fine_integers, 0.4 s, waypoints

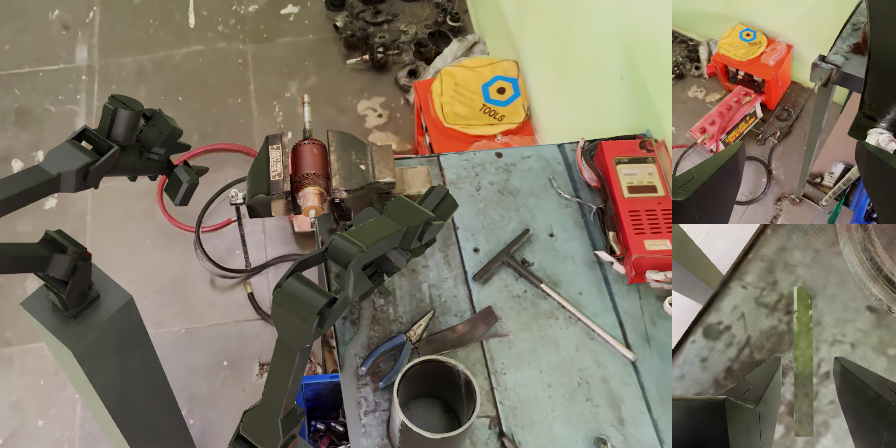R 367 -145 44, 5 40 -92, 99 -13 0, 27. L 292 205 134, 78 -20 -59, -24 -97 1, 58. Camera -248 -594 1325, 42 36 -83, 65 -76 -1
36740,-14474,4441,-21376,-18662,-4448,2662,29195,20516,13381,26863,-3215,13535,5775

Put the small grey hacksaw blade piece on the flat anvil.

36826,-14282,1189,-21377,-18660,-4444,2471,29178,20510,13370,26866,-3229,13527,5732
